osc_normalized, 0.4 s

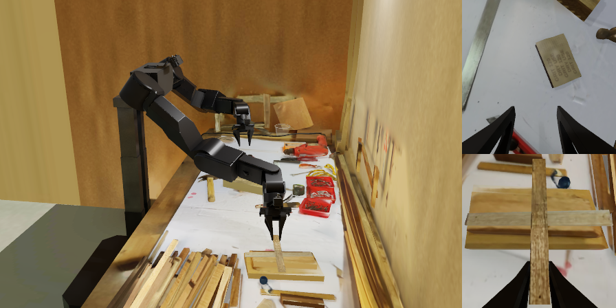R 539 -550 60, 8 -69 -72, -99 -12 0, 21. L 369 212 115, 14 -45 -88, -95 -31 1, 46. Camera 539 -1823 807, -11 93 -34, 99 12 0

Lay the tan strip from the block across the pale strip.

[0.000, -0.001, -0.003, 0.000, 0.000, 0.000, 1.00, 0.000, 0.000, 0.000, 0.000, 0.000, 0.000, 0.08]
